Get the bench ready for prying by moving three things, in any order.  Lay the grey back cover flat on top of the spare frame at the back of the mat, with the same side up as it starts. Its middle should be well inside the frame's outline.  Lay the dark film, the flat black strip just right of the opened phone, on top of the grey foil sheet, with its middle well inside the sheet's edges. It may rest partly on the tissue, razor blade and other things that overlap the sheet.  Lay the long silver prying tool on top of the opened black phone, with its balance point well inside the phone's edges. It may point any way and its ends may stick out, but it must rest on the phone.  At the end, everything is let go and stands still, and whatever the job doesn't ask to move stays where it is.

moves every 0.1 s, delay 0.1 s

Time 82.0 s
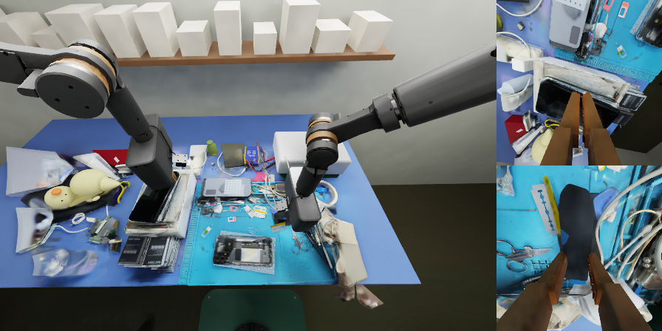C553 R532630295500600500496500600018e592509292 L449596308500600500525500403002e382500281 E500553

R500510500
R500505499
R500503500
R500503500
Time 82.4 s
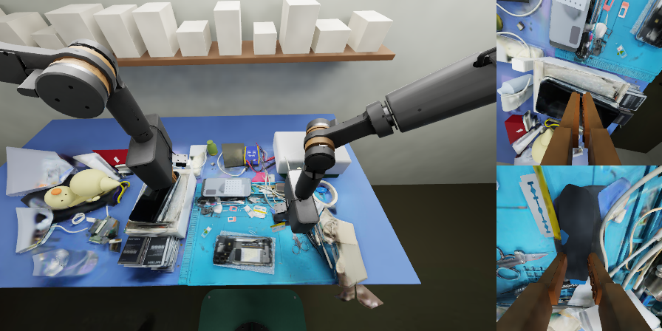C553 R532632295500600500496500600018e591511292 L449596308500600500525500403002e382500281 E500553

R500503500
R500501500501500500514
R500500500501500500513
R500500500500500500506
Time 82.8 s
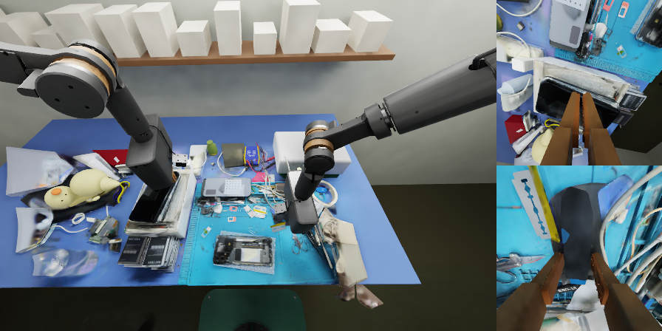C553 R532633295500600501496499600031e591511292 L449596308500600500525500403002e382500281 E500553

hold
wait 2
R500496500
R500492500
R500489500
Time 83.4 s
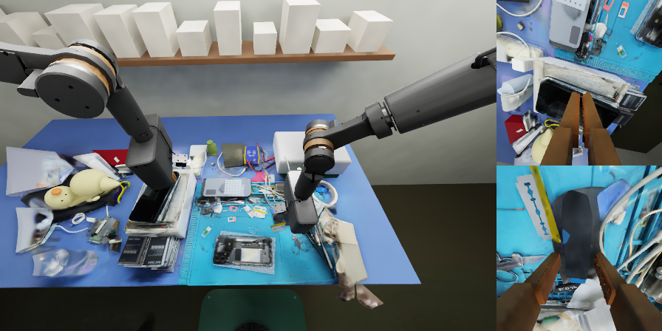C553 R532632295500600501496499600031e591510292 L449596308500600500525500403002e382500281 E500553

R500487500
R499486500
R500486501
R500487501
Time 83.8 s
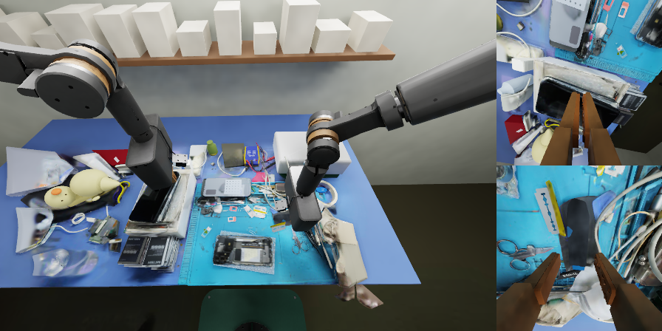C553 R532626295500600501496499600031e593507291 L449596308500600500525500403002e382500281 E500553

R500488500
R500493500
hold
hold
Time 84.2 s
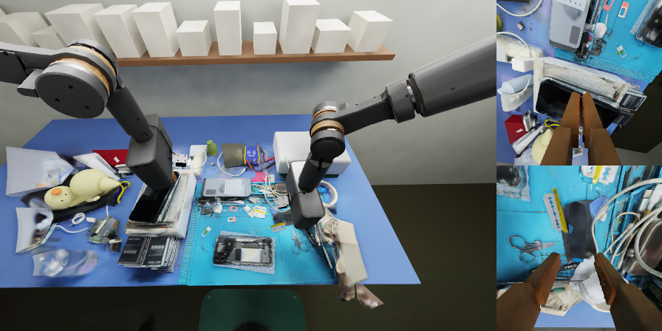C553 R532623295500600501496499600031e594505289 L449596308500600500525500403002e382500281 E500553

hold
R500500499500501500500e499500500
R501501497500504500500e499498499
R502501494500507500500e498495497
R504502491500510500500e497492495
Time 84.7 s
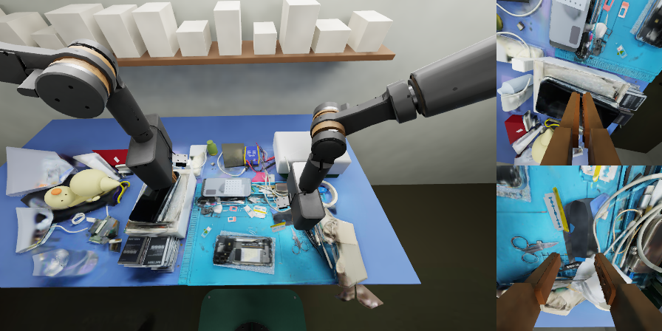C553 R533623293500600501502499600031e594503289 L449596308500600500525500403002e382500281 E500553

R506502488500514500500e497490493
R509502486500517500500e497489492
R510503485500518500500e497487491
R512503484500520500500e495487490
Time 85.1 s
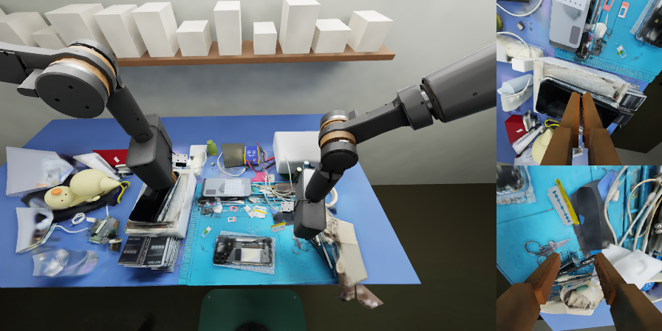C553 R536624287499600501528499596031e593499285 L449596308500600500525500403002e382500281 E500553

R514503482499523500500e495486489
R515503482499524499500e495486488
R516502483500524499500e494486488
R516502483500525500500e495486487
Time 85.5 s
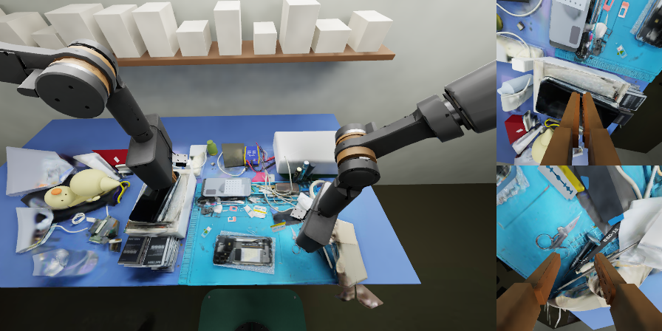C553 R542625279499600500562500579031e591493280 L449596308500600500525500403002e382500281 E500553

R517501483500526499500e495486487
R517501484500525499500e495487487
R516501486500524500500e496488487
R516500487500523499500e497489488
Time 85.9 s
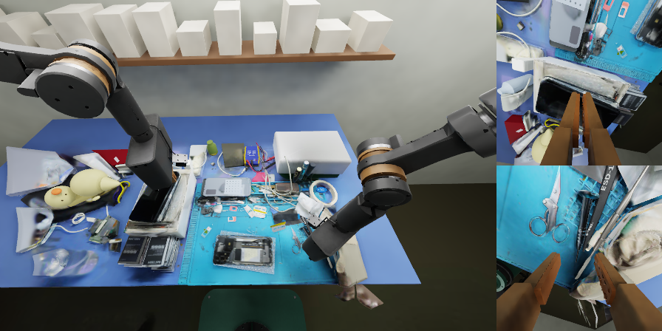C553 R548626272499600500588500548031e589487275 L449596308500600500525500403002e382500281 E500553

R514500489500521499500e497491490
R511500491500518500500e498492491
R509499492500514500500e498494492
R507499495500510500500e498495494
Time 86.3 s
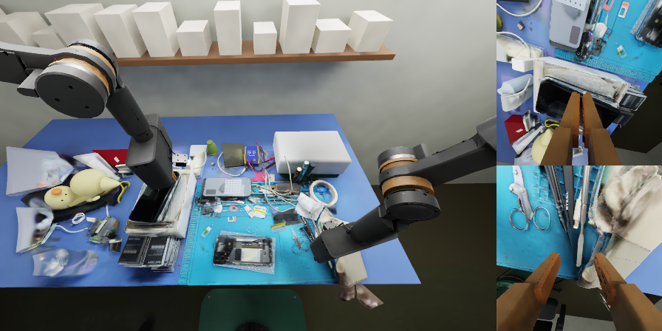C553 R553625268500600500598500521031e588484271 L449596308500600500525500403002e382500281 E500553

R504500498500506500500e499498497
R502500499e499500500
hold
hold
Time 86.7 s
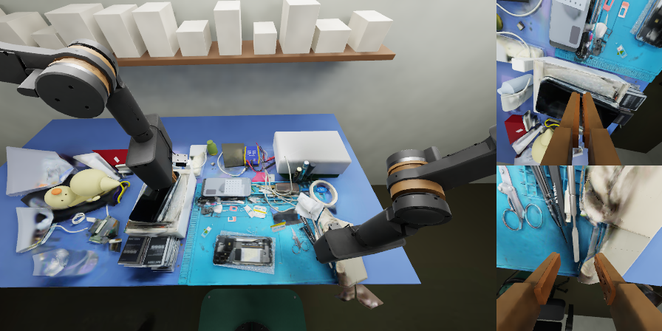C553 R554625267500600500599500516031e587483269 L449596308500600500525500403002e382500281 E500553

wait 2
R500504500500499500484
R499507500500498500484
R499507499500499500493
R499506499500499500500
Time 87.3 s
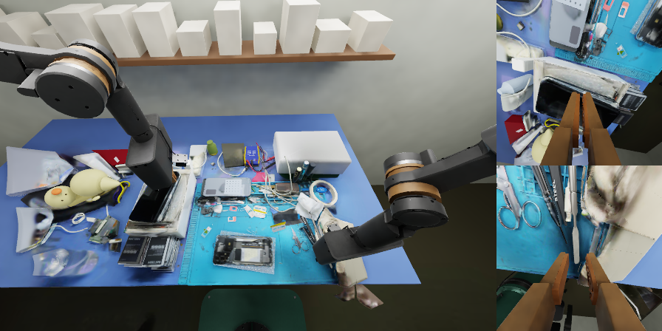C553 R554627267500600500598500518015e585484270 L449596308500600500525500403002e382500281 E500553

R500505500
R500505500500499500500
R500504499
R499504499500499500500
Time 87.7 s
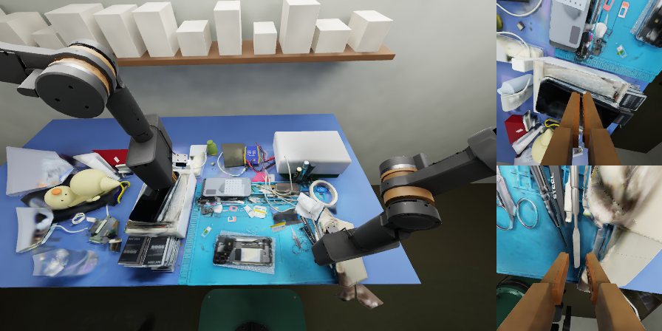C553 R554629267500600500598500519015e583485271 L449596308500600500525500403002e382500281 E500553

R499504500
R500503500
R500503500500499500500
R500503499
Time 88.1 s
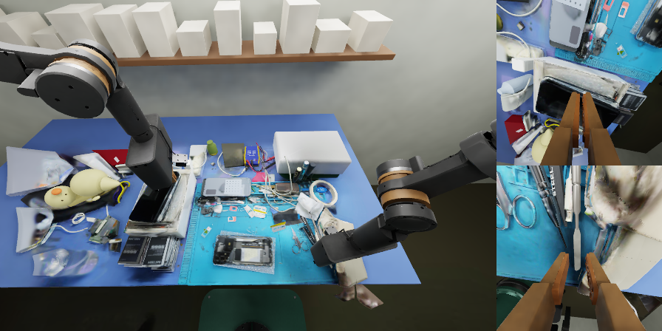C553 R553630267500600501598500520015e582486271 L449596308500600500525500403002e382500281 E500553

R500502500
R500502500
R500503500
R500503500
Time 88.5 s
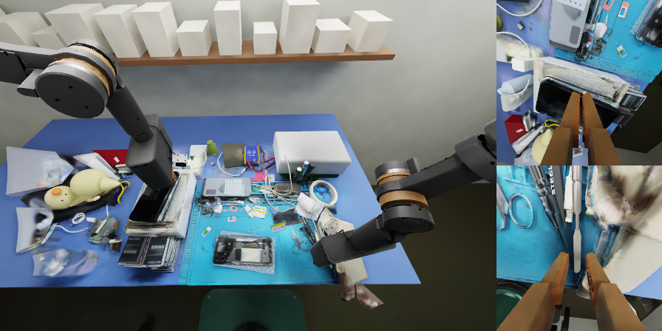C553 R553631266500600501598500521015e581487272 L449596308500600500525500403002e382500281 E500553

R500503499
R500502500
R500502500
R500503500
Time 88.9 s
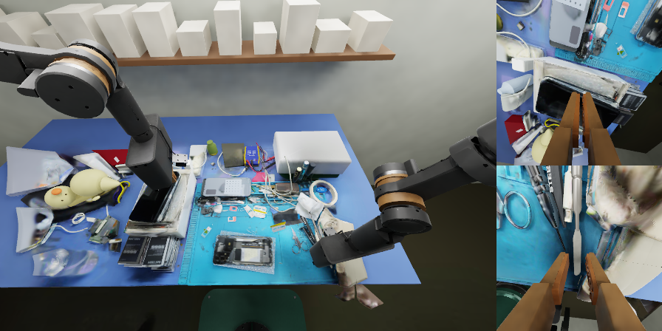C553 R553632266500600501598500521015e580487272 L449596308500600500525500403002e382500281 E500553

R500503500
hold
hold
hold
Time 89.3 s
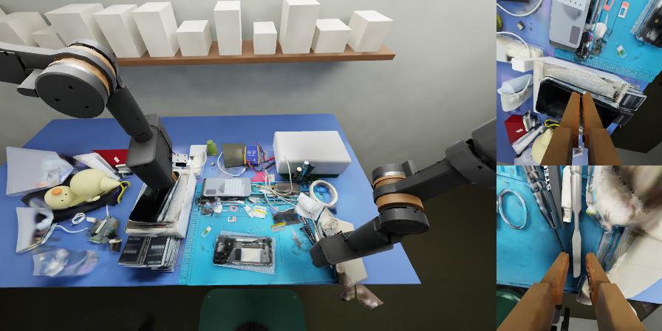C553 R553633266500600501598500521015e579488273 L449596308500600500525500403002e382500281 E500553

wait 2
R499500500
R499501500
R499502501
R500502500
R500502500
R500503500
R500502499500500500495
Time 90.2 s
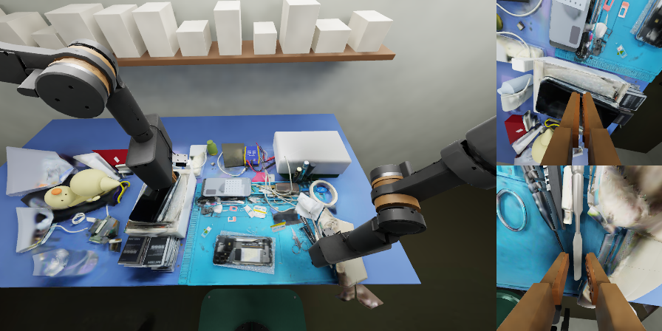C553 R553634267500600501598500521015e578488273 L449596308500600500525500403002e382500281 E500553

R500500500500500500495
R500500500500500500495
R500500500500500500495
R500500500500500500495
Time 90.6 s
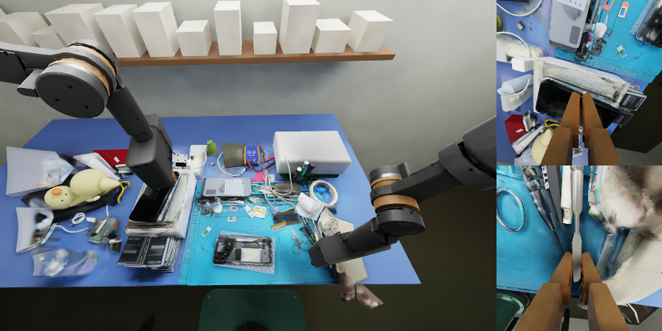C553 R553634267500600501598500520006e578489273 L449596308500600500525500403002e382500281 E500553

R500500500500500500495
R500500500500500500495
R500500500500500500495
R500499498500500500507
R500497495
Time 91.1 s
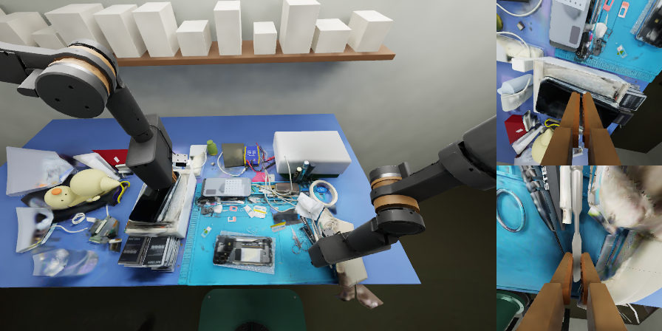C553 R553634266500600501598500520006e578488272 L449596308500600500525500403002e382500281 E500553

R501497492500499500500
R501497491
R500497490500497499500
R500498490500496499500
